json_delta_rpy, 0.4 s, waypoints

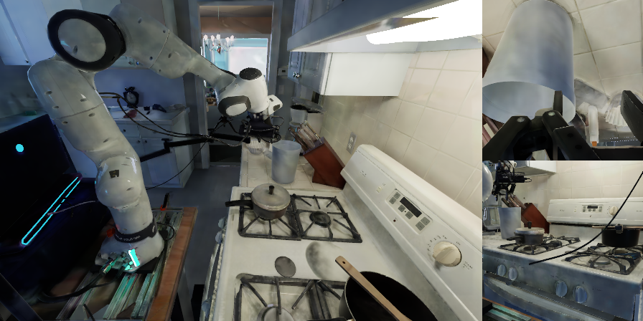R 471 328 252, 25 47 -85, -92 39 -6, 49. Camera 348 -495 582, 1 89 -46, 100 -1 0

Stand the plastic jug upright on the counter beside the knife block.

{"arm": {"position": {"x": 38.2, "y": 68.4, "z": -32.1}, "rotation": {"roll": 0.2, "pitch": 0.0, "yaw": 7.8}, "grip": 0.58}}
